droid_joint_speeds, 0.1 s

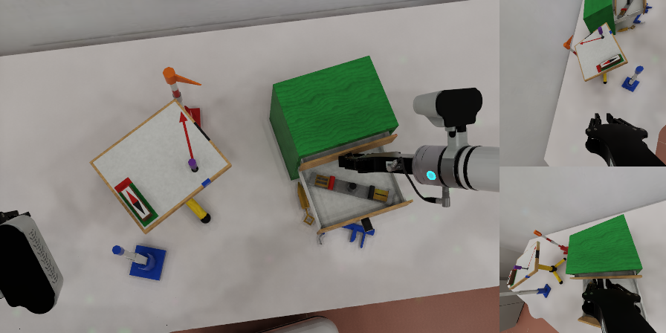R joints 50 54 -5 95 60 12 -108, 356 -204 127, 39 48 -78, 7 -86 -50, 26. L joints -35 -35 148 130 138 40 -182, 341 292 231, 52 -7 -85, -85 -14 -51, 22. Camera 171 13 935, 25 -6 -97, -23 -97 0

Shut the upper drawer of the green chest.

[0.13, 0.04, -0.11, -0.09, -0.02, 0.07, 0.13, 0.56, 0.00, 0.00, 0.00, 0.00, 0.01, 0.01, 0.00, 0.65]
